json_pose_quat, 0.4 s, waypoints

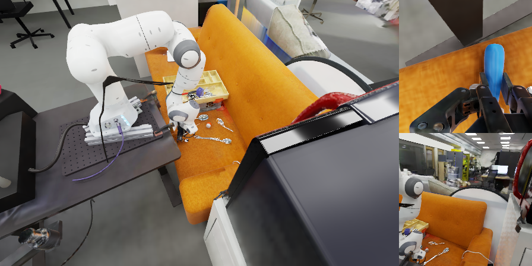R 249 6 18, -38 10 -92, 45 89 -9, 21. Camera 78 -663 1038, 27 52 -81, 89 -46 0
{"arm": {"position": [0.249, 0.006, 0.018], "rotation": [0.200, -0.239, -0.950, -0.001], "gripper": 0.021}}

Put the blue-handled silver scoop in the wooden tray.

{"arm": {"position": [0.248, 0.006, 0.029], "rotation": [0.199, -0.239, -0.950, -0.004], "gripper": 0.000}}
